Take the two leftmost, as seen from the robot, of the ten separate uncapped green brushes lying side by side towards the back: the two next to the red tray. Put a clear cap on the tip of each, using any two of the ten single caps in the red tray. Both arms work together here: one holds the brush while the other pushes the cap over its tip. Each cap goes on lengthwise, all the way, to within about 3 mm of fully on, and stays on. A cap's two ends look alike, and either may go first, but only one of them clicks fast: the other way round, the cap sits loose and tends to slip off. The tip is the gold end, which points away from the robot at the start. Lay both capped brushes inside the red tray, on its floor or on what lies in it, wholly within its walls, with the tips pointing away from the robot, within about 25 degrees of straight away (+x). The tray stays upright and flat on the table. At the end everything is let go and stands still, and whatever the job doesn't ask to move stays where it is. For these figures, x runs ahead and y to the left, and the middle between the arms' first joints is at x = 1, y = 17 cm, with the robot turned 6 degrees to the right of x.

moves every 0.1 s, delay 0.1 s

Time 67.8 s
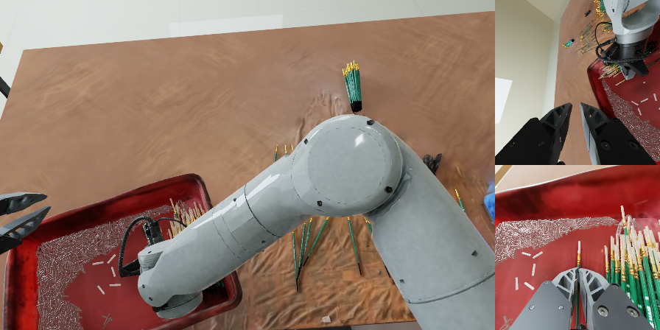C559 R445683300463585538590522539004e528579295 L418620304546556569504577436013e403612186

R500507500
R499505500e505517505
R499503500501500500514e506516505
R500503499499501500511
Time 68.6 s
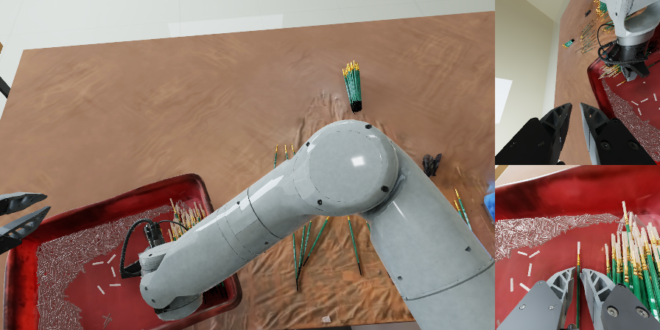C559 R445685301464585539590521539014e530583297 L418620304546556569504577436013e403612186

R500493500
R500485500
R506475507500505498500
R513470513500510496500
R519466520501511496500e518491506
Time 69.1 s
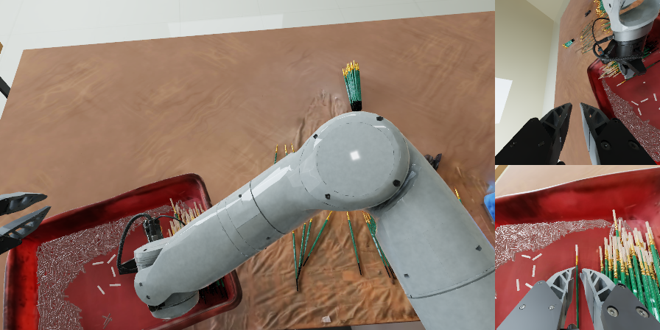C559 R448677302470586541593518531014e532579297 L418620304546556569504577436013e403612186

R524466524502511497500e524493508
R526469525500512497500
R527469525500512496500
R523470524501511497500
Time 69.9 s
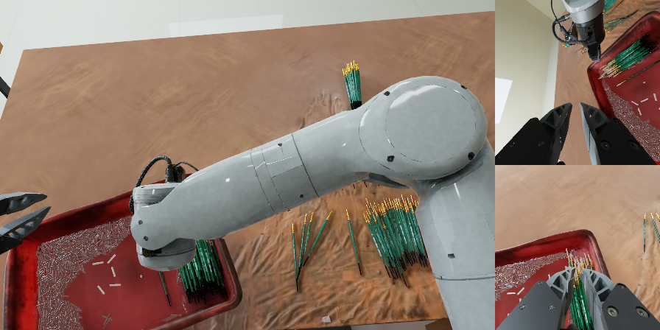C559 R464658318489587548599508508014e545572300 L418620304546556569504577436013e403612186

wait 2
R510507519501503500500e508503503
R539523563502508500500e526509508
R584545605502514497500e548517511
R568533573501511496500e534512507
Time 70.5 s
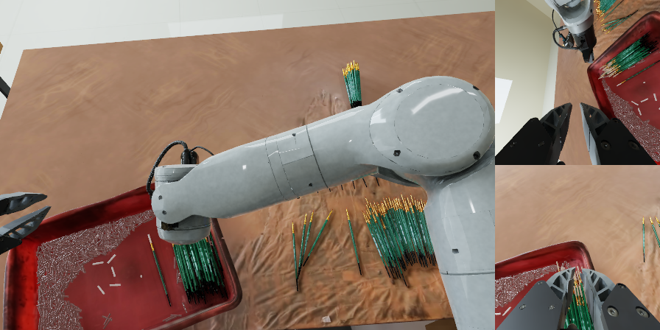C559 R478667341493586550600508500014e552575302 L418620304546556569504577436013e403612186

R588539565500511495500e537514504
R607548566499510495500e544516502
R590535548499511494500e532513501
R549520519499505496500e516507499
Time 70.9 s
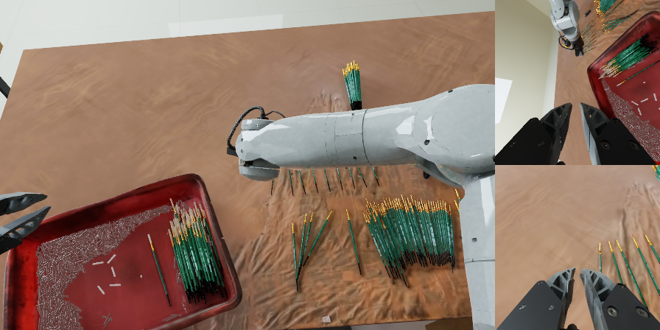C559 R513682364506587549599501485014e566580304 L418620304546556569504577436013e403612186

R519509508e506503500
R514505504
hold
hold
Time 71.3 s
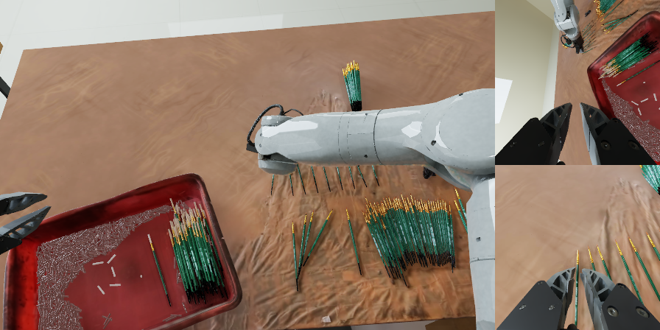C559 R518684366508587549599500484014e569582304 L418620304546556569504577436013e403612186

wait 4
L502499501e500500500
L506496503502500498500e500500500
L513492506503501495500e499499501
L518490508503502492500e498498502
L523487511504502489500e497497503
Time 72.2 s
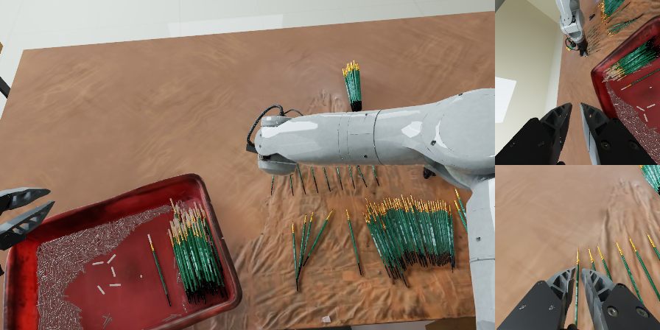C559 R518684366508587549599500485014e569582304 L422617306550549571509579439013e403612186

L526484512505501487500e497496502
L529481513505501485500e497496503
L529479514505501482500e496495504
L528477515505500480500e496495505
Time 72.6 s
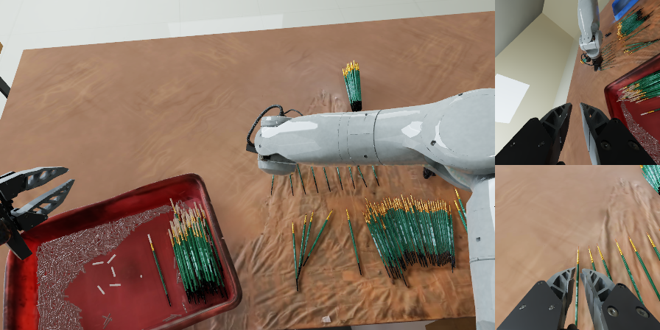C559 R518684366508587549599500485014e569582304 L433608312560530574527580446013e401610188

L525477516503498479500e496495505
L522478517502497477500e496494506
L517480518501495476500e496494506
L512484519498493475500e496494506
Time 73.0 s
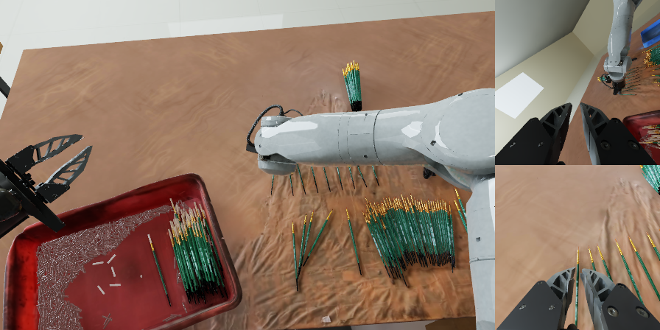C559 R518684366508587549599500485014e569582304 L440597320561504579556568453013e400608190

L507489519496492475500e495493506
L501497520494490475500e495493507
L495506521492488475500e496494507
L491516521490487476500e495494508
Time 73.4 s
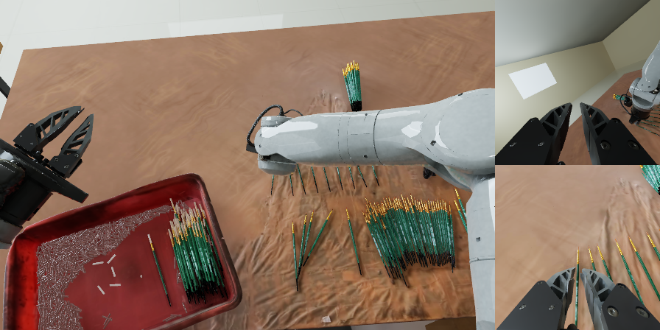C559 R518684366508587549599500485014e569582304 L439593329545489589584538462013e398605193

L488527519487486478500e495494508
L487538516484485479500e496494508
L487548511481485481500e496494508
L488557505479485483500e496494508
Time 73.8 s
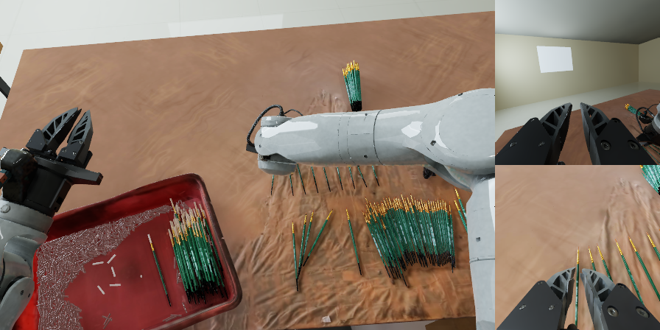C559 R518684366508587549599500485014e569582304 L431608337520498598598501480013e396603196

L488563498478484486500e496494508
L491568490477484488500e497494508
L494570482476485490500e497495508
L496571474475487492500e497495507
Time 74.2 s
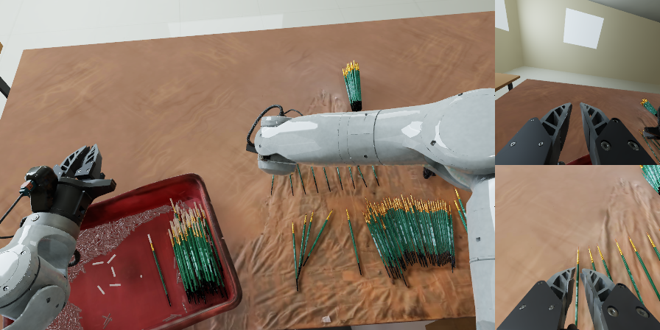C559 R518684366508587549599500485014e569582304 L425635333497529596597480509013e395601199

L498568467475488495500e497495507
L500563461475489497500e498496507
L502557457476491498500e498496506
L502550456477493499500e498496506
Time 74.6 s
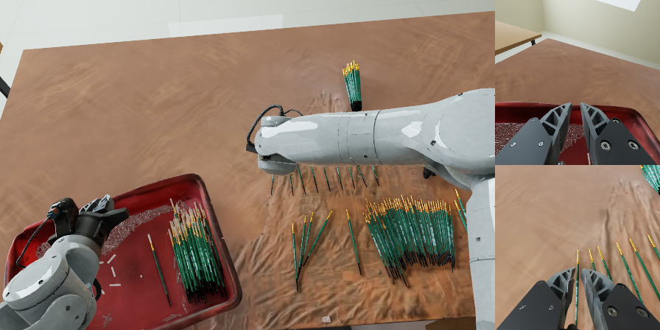C559 R518684366508587549599500485013e569582304 L423662318484561577592481534013e394600202

L502544455478494500500e498496506
L502536457481494501500e498497505
L503529460483496501500e499498505
L503522466486497501500e499498503
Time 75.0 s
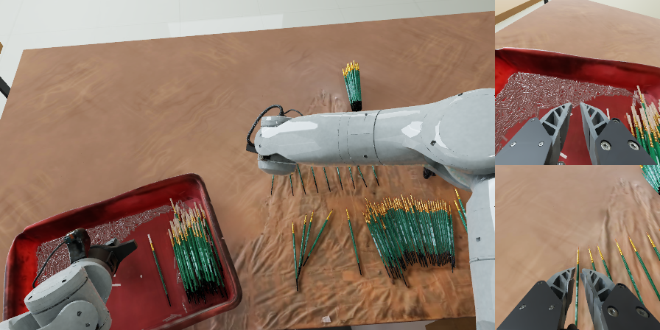C559 R518684366508587549599500485013e569582304 L423677300478581555589493546013e393598204

L502516472489498501500e499498503
L502511480492499501500e499498502
L501506488495500501500e500499502
L502502495e500499501
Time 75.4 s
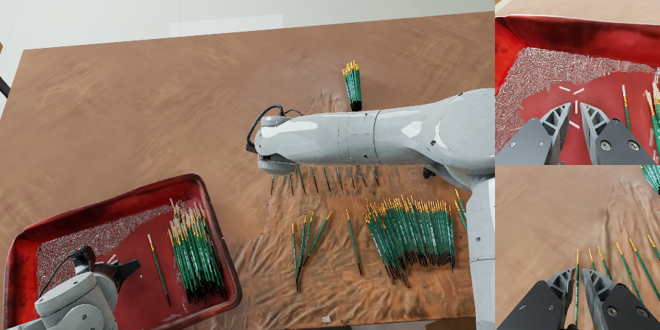C559 R518684366508587549599500485013e569582304 L423683291476586544588500548013e393598205

hold
hold
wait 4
R500501500 L500502500
R500503500 L500504500
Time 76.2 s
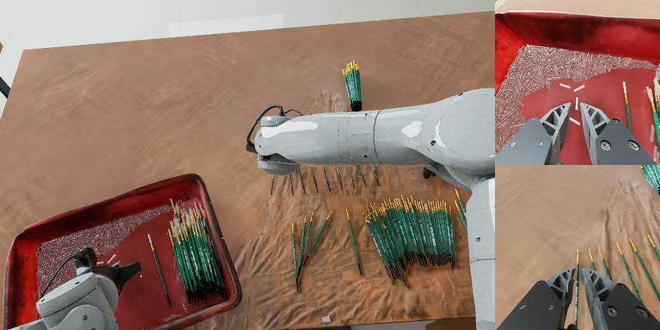C559 R518684366508587549599500485013e569582304 L424683291476587544588500548013e393598205

R500504500 L500505500
R500505500 L500505500
R500504500 L500505499500499500500
R500504500 L499505499
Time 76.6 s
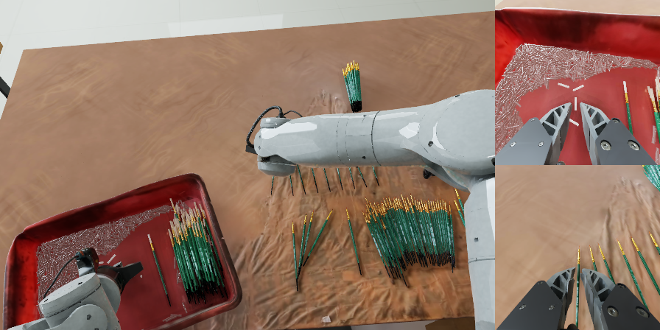C559 R517685366507587549599500485013e569582304 L424684291476587544587500549013e392597207

R500505500 L499505499
R501506500 L499505500
R501506500 L499506499
R501505500 L499506499
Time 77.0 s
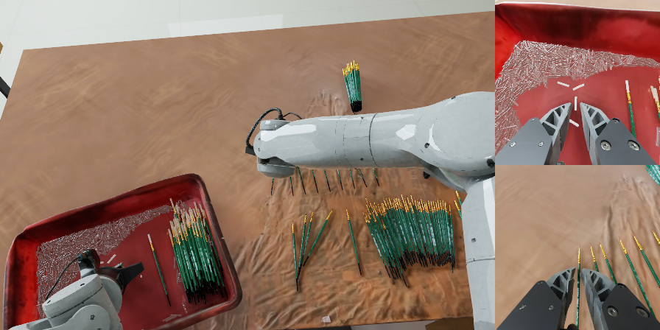C559 R517687366507587549599500485013e568583304 L424686291476587544587500549013e392596209

R500504500 L499505499
R500503500 L499503500
R501502500
R501502499 L499502499
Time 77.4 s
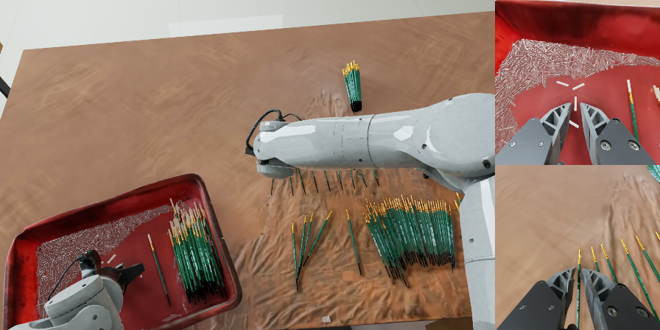C559 R517687367507587550599500485013e568584304 L424687291476586544587500549013e392596210

R501502499 L499502498
R501502499 L499502498
R501502499 L500502498
R501502499 L500502498
R501502499 L500502498
R501502499 L500502498
R501502499 L500502498
R501502499500501500487 L499502498499500500487
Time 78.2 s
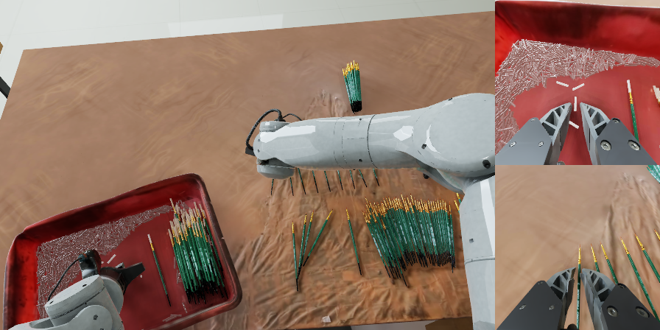C559 R517687367507586550599500485013e568584304 L424687291475586544587500549013e391595210

R501502499500501500487 L499502498499500500487
R501502499 L500502498
R501502498 L501501498
R501502498 L500501498
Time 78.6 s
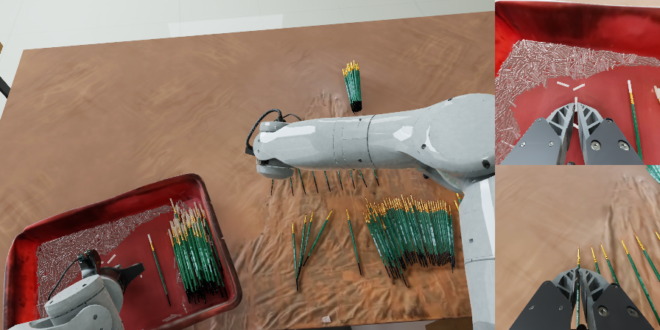C559 R517687367508586550599501484003e568584304 L424687291475586544587500549002e392596210

R501502498 L500502498
R501498498 L500498498
R501495498 L500495498
R499489499499493500497 L501490501502507503499
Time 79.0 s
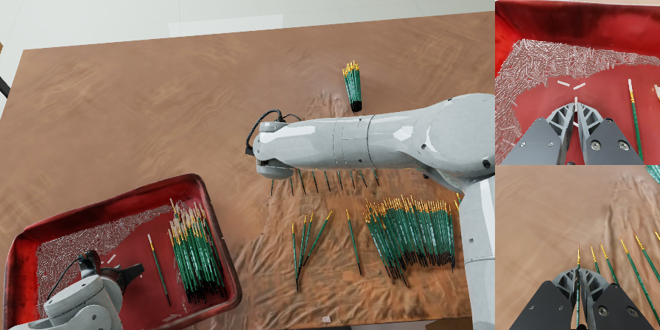C559 R517687366508587549599500484003e569583304 L424686290475587543587501549002e392597207

R498484500500487500497 L502485504505514506499
R496482499501485500497 L504485504505515507499
R492483495500485500497 L505485506505516507499
R488483492500485500497e502478495 L506486509504517507499e507508479
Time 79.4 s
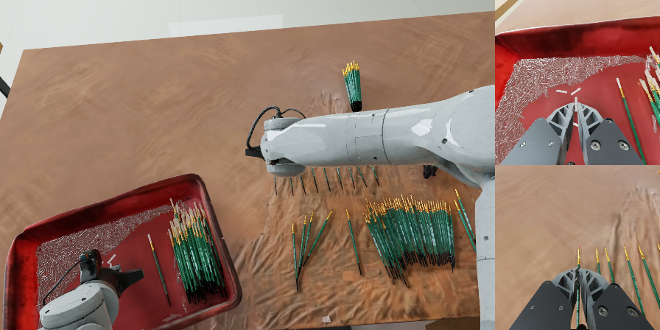C559 R514682364497587549600500506003e572577303 L425680293478581555596508527002e394600199

R485483491501484500497e498476495 L506486510504515507499
R483482490501484499497 L508484513505515507499
R481482489500484500497 L508485512505516508499
R480482489500484500497 L506486513505517507499e506505487
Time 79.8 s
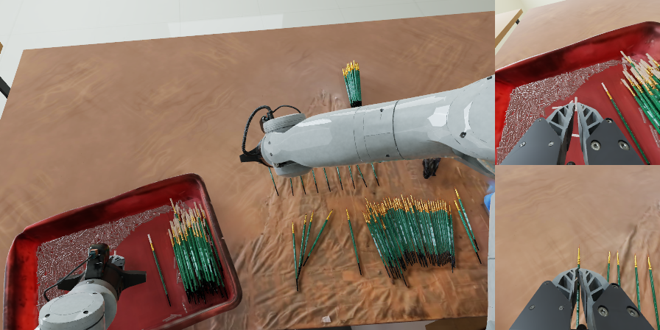C559 R507676359485587547596500529003e572571301 L428674298483575564598518504002e397601194

R490489494501491500497 L503492507502509504499e506507489
R498495500 L499496502
Re497495499
R501498501e497495499
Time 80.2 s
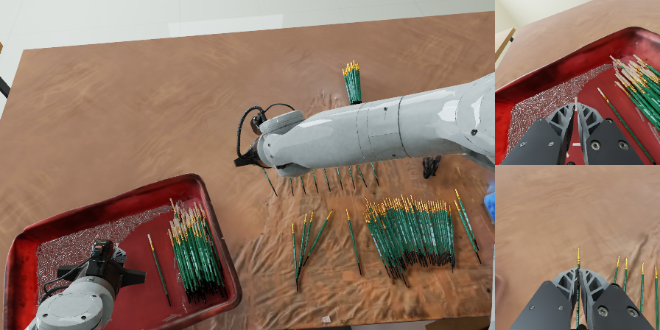C559 R505673358481587546593500537004e572568300 L428673300486573566598522497002e398603191

R500498501
hold
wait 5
R496496497500497500497 L502497504502504502499
R491493494500494500497 L503494507503507503499
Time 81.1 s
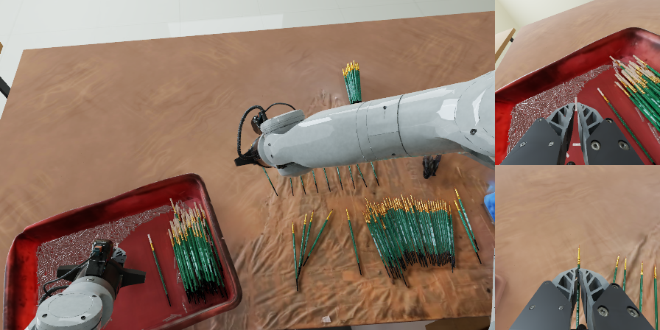C559 R504672357481587546592500538004e572566300 L429672301487572568597523494002e398602191

R486488490500489500497 L503490510503511505499
R482485487500486500497 L503487513503513507499
R481484487500485500497 L503486514504514508499
R481484487500485500497 L504486514504515508499e502503497
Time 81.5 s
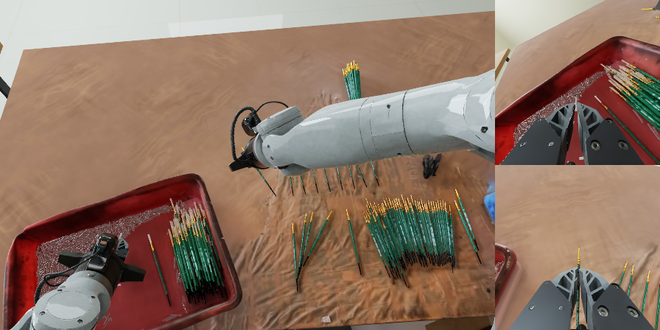C559 R498668352473587542584500554004e572563299 L432666306494567574592532477002e398601191

R481484487500486501497 L503487512504514508499e503505495
R481484486500486501497 L503485514505514507499
R482484486500485500497 L504486513505514507499
R482484487501485500497 L503486512504514507499
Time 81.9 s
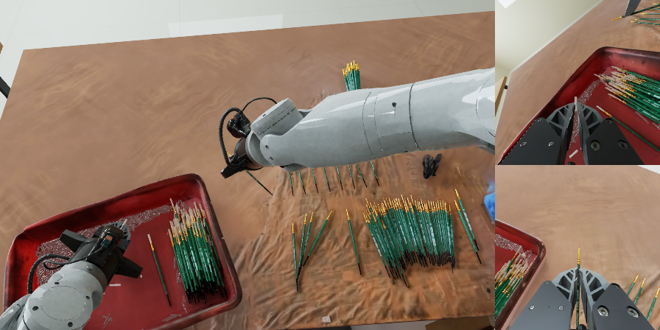C559 R491662346464587534570501571004e571559297 L434661311504563578581544460002e398602190

R481484487501485500497 L504486511504515507499
R481484486500485500497 L503485511505514508499e501504499
R481484487500486500497 L504487510504514508499e501506500
R482483488501486500497 L505485511505514507499
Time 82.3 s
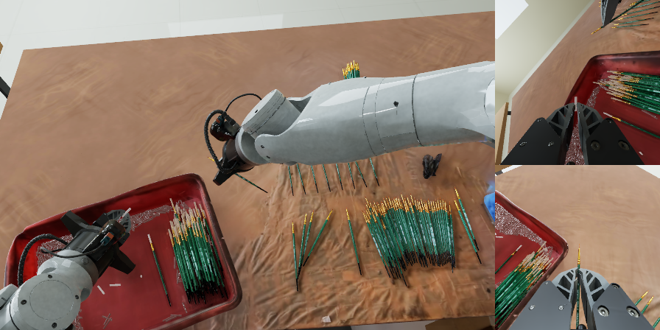C559 R483656340458587526553501585004e570556296 L437655315515560579564555446002e398601191

R481484487501486500497 L504484510505514507499
R481484488500486500497 L505485509505515507499
R482484487500485501497 L505486508505515507499
R482483488501486501497 L504486508504514508499
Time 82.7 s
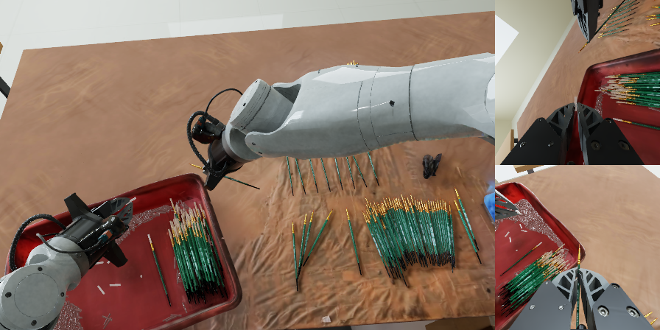C559 R476650334453587516534501594004e567554295 L440649318527556578545564438002e397601192

R482484488500486500497 L505485507504514508499e498502507
R481484487500485500497 L506484507505515507499e498503508
R482484488501486500497 L506484507505515507499
R482484488501486500497 L505485506505514508499
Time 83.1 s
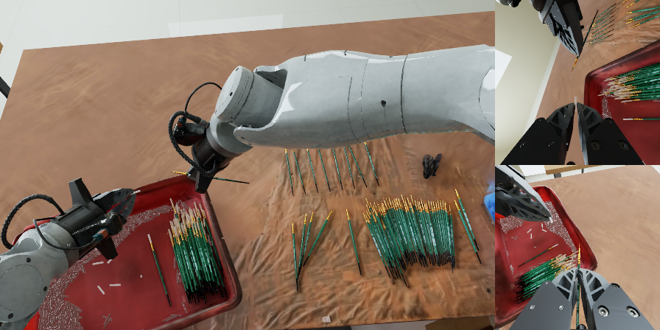C559 R469644328450587506513501599004e563552294 L443644320538556574523572434002e396600195

R484486490501488500497 L504486505504512507499
R485488492501490500497 L504488504503511505499
R489491493500492500497 L503490504503508504499
R492492495500494501497 L501493504503506503499
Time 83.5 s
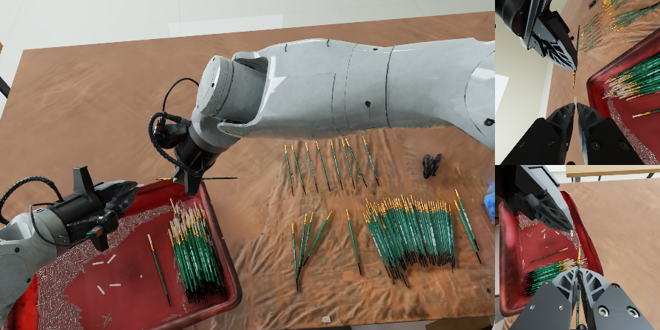C559 R463639324450587498497501600004e560551293 L445639321545556570507576435002e395599198

R496495499500497501497 L501496502502503502499
R498498500 L499498501
hold
hold
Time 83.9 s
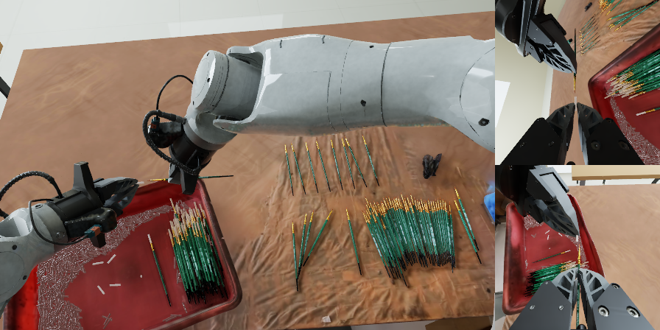C559 R462638323450586497495501600004e559550293 L446638322546555570504577436002e394599199

hold
L499500502
L500500503
L500501503
L500501503
L499501502
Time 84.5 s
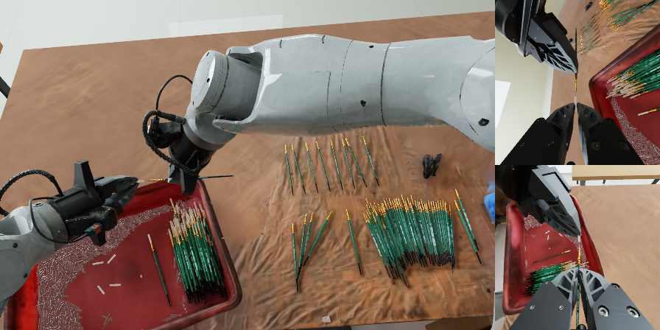C559 R462638323450586497495501600004e559551293 L445638323546555570503577437002e394599200

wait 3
L501501500
L502501500
L504501500
L505501499
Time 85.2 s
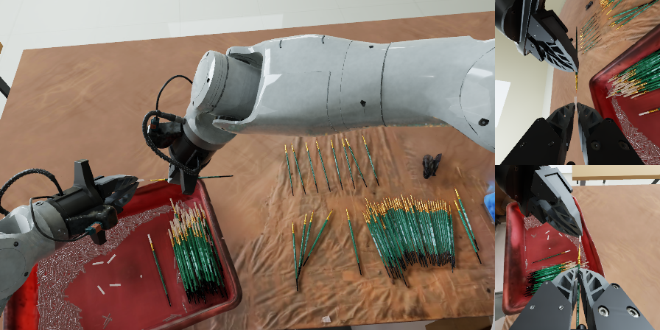C559 R462638323450586497495501600004e559551293 L446638323546555570504577437002e394598201

L504501499
L504501499
L505501500
L505501500
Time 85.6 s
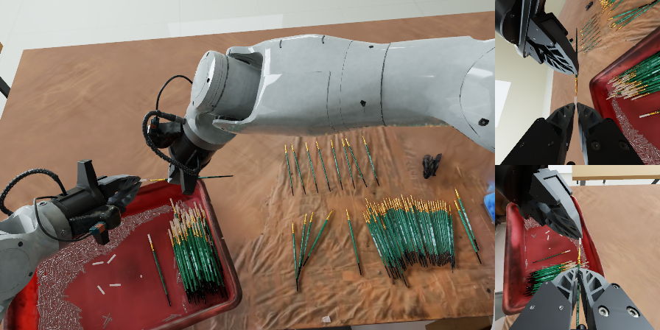C559 R462638323450586497495501600004e559551293 L447638323546555570504577437002e394598201

L505501499
L506501499
L506501499
L505501499
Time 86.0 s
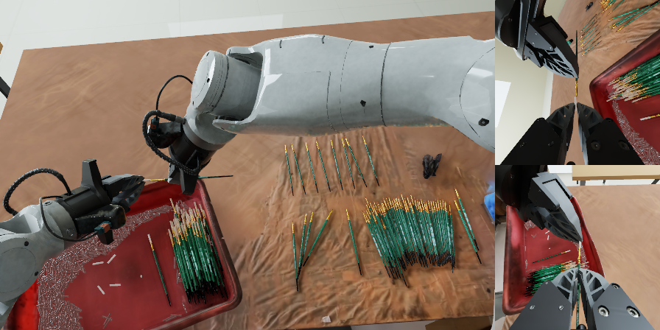C559 R462638323450586497495501600004e559551293 L449638323546555570504577437002e393598202

L505501500
L504501500
L505501499
L506500499
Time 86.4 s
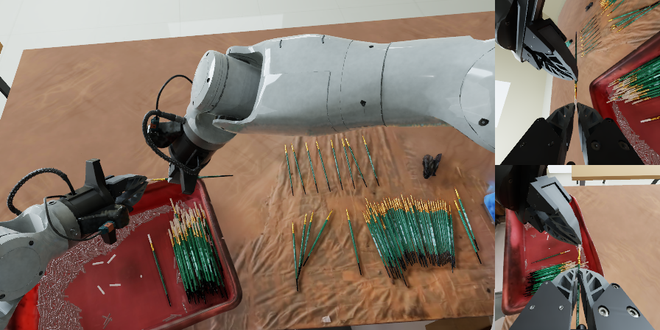C559 R462638324450586497495500600004e559551293 L450638323546555570504577437002e393597203

L505500499
L505501500
L504501500
L503500499
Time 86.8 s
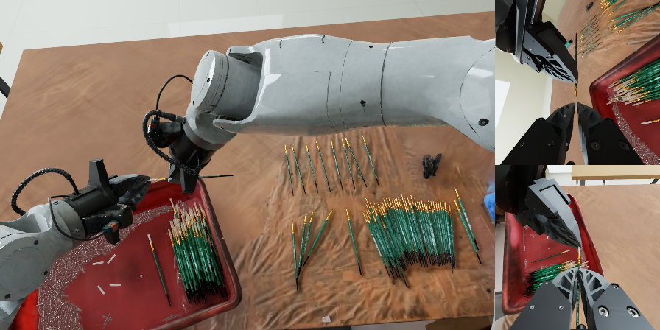C559 R462638324450587497495500600004e559551293 L451639323545555570504577437002e393597203

L503500499
L503500499
L503500499
L503500499
L503500499
L500500500
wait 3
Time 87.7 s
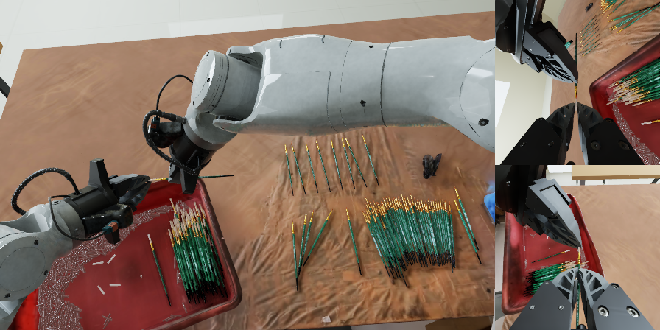C559 R462638324450587497495500600004e559551293 L451639323546555570504577437002e393597203

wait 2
L499500500
L499500500500500500514
L499500500500499500512
L499500500500499500508
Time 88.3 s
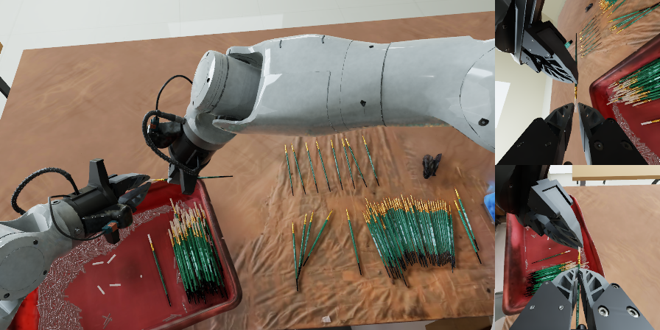C559 R462637322449586496494501600004e559551293 L451639323546555570504577437013e393597203

R503502504
R503501504
R502501503
R502501503 L494494492
R502501503 L490488485
R502501503 L478480488
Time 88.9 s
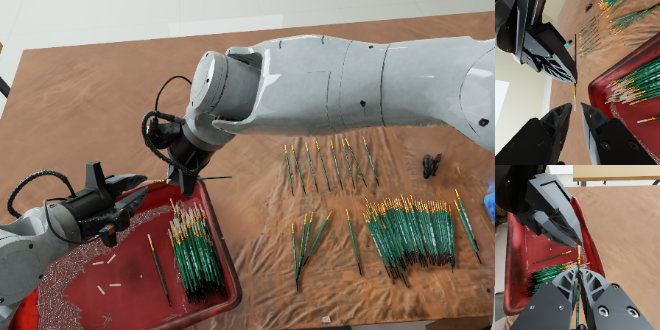C559 R462638323449586496494501600004e559551293 L449637320545556570504577436013e394599199

R502501503 L469476492
R501500502 L458472494
L455470493
L453469493
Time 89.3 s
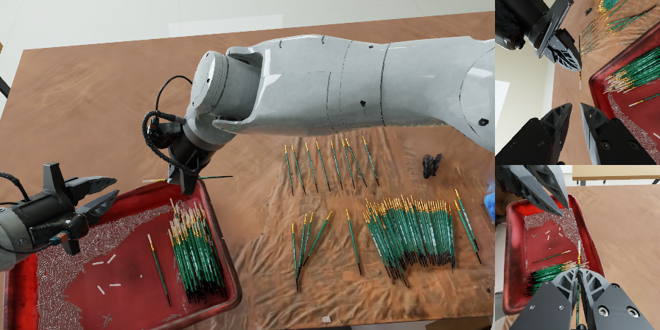C559 R462638323450586497495501600004e559551293 L435627315546556569503576436013e397603192

L453469492
L459474494
L466478496e501511505
L482488498e500510505
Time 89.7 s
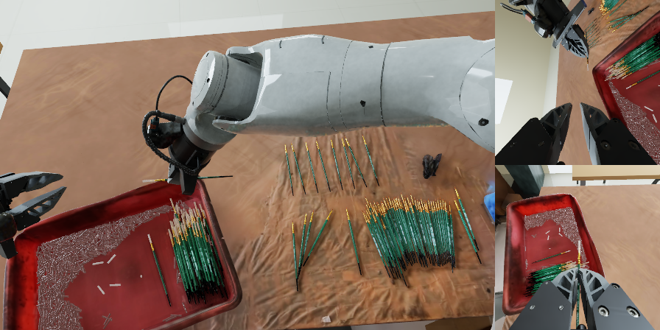C559 R462638323450586497495501600004e559551293 L419618311545556569503576436013e399605191

L495494501
hold
hold
R497501499e498500500
R488503497500501503497e495502501
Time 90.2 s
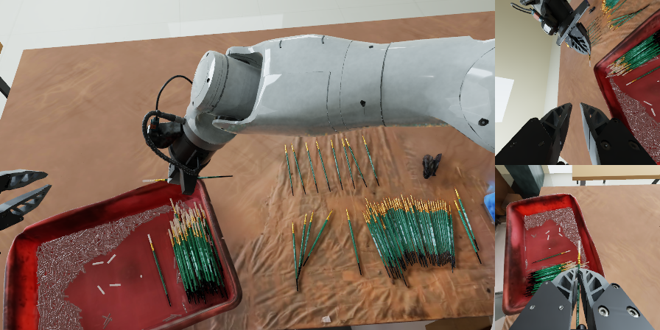C559 R462638323450586497495500600004e558551293 L418616312545555570504577437013e399607192

R475507493499503507497e490506503
R465511488498504510497e486510505
R457514484497506511497e481514506
R452516482495510512497e478516506
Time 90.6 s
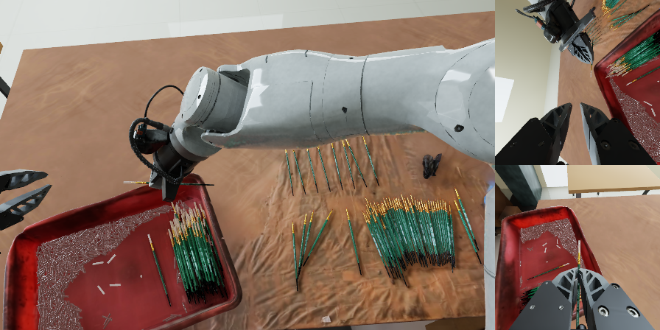C559 R448641321438579501503501600004e553554294 L418616312545555570504577437013e399607192

R451518482494513513497e475519506
R455522483493517512497e474521505
R462526483492521510497e473523504
R471531483490523507497e472524502
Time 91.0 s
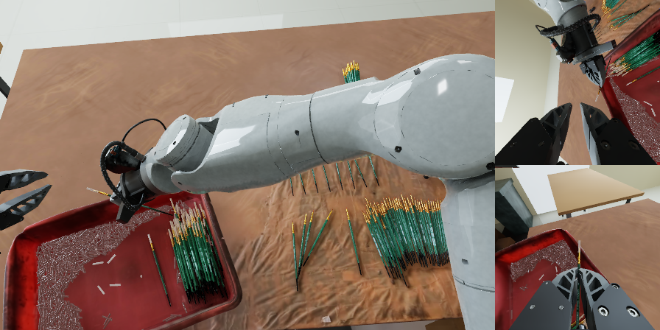C559 R430648317427566514529513595004e543562296 L418616312545555570504577437013e399607192

R481537483489526504497e472524500
R493542482489527500497e473525498
R504546475488526496497e475524497
R513547472488526493497e477523496
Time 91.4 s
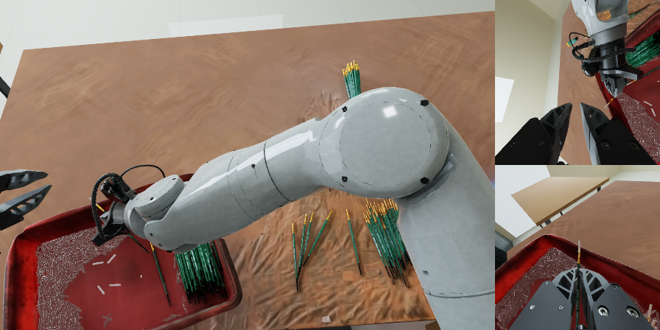C559 R427664312436569533564526572004e532571295 L418616312545555570504577437013e399607192

R519544469489523491497e479521495
R522539467490519490497e482517494
R522532470491516491497e485514495
R517523475493512493497e490511496
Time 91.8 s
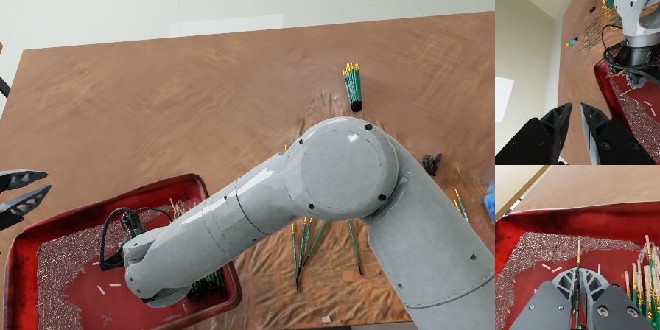C559 R437680302458582539587523544004e525578293 L418616312545555570504577437013e399607192

R511513483496507496497e494506497
R503505491e497502499
R500501497
hold
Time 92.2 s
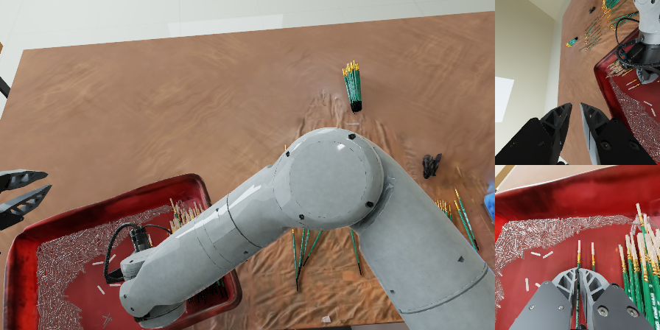C559 R440683298464585539590521538004e523580292 L418616312545555570504577437013e399607192

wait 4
R500503499
R500506499
R500507500e506516506
R500505500e508519507
